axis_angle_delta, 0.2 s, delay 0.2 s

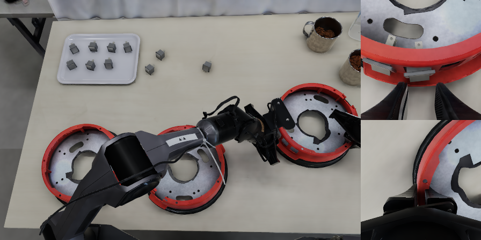R 281 -377 56, -3 -1 -100, 62 78 -3, 9. L 289 -172 56, 19 -49 -85, -93 -37 0, 27. Camera 0 1 853, 38 8 -92, 6 -100 -7

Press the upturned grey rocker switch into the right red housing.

right position: 0.1 0.2 -0.5; rotation: 0.32 0.02 -0.95 1.4; gripper: 0.0
left position: 0.5 -0.5 0.1; rotation: 0.99 -0.16 -0.05 0.7; gripper: 0.4
